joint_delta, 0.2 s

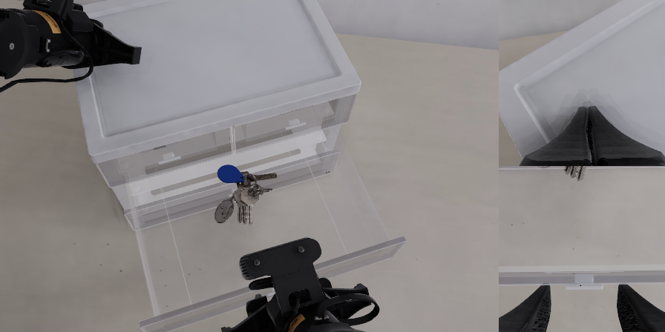R joints 82 81 -38 -42 36 80, 161 -49 123, 46 23 -86, 43 -90 -1, 47. L joints -13 89 -68 -1 28 1, 433 225 243, 69 -11 -72, -16 -99 0, 0. Camera 17 -29 717, 47 7 -88, 14 -99 0

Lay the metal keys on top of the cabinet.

R509469405584628427504 L501507499494513503500
